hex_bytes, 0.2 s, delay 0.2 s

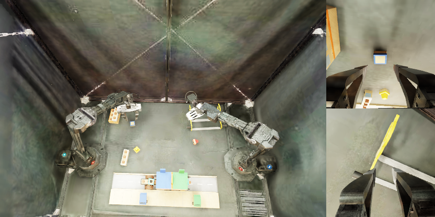R 201 1137 506, -11 96 24, 87 -3 50, 26. L -211 1181 497, 3 96 -26, 99 0 13, 50. Camera 1240, 0 90 44, 100 0 0

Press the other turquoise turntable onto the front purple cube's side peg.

8616A87D38327F27458877FA809802800800800137
